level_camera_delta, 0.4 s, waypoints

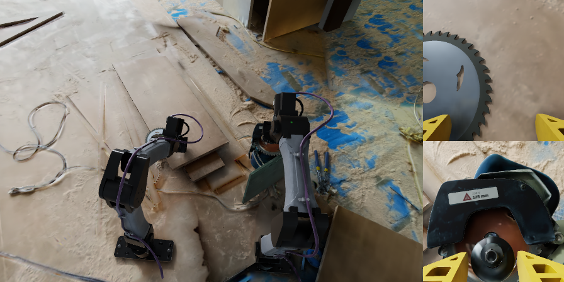R 226 706 505, 11 85 51, 98 -2 -17, 35. L -152 893 597, -9 80 59, 99 12 -2, 63. Camera 956, 1 83 56, 100 -1 0

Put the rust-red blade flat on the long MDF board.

R500494501504501500495 L510451532520499495500
